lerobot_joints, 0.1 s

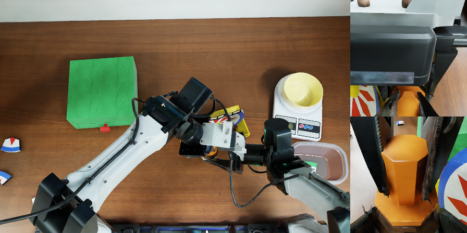R joints 12 78 19 18 -62 -37, 221 -48 116, 16 94 -31, 98 -17 -1, 47. L joints -41 94 77 -55 28 56, 222 -44 175, -11 -54 -84, -99 17 2, 18. Camera 28 40 906, 35 1 -94, -1 -100 -1
{"right_j1.pos": 11.5, "right_j2.pos": 77.8, "right_j3.pos": 18.7, "right_j4.pos": 17.9, "right_j5.pos": -61.6, "right_j6.pos": -37.2, "right_grip.pos": 49, "left_j1.pos": -40.9, "left_j2.pos": 93.6, "left_j3.pos": 76.9, "left_j4.pos": -55.0, "left_j5.pos": 28.2, "left_j6.pos": 55.7, "left_grip.pos": 18}

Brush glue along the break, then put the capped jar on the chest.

{"right_j1.pos": 11.4, "right_j2.pos": 77.7, "right_j3.pos": 18.7, "right_j4.pos": 18.2, "right_j5.pos": -62.0, "right_j6.pos": -37.1, "right_grip.pos": 38, "left_j1.pos": -40.9, "left_j2.pos": 93.0, "left_j3.pos": 75.2, "left_j4.pos": -53.5, "left_j5.pos": 28.0, "left_j6.pos": 55.9, "left_grip.pos": 5}
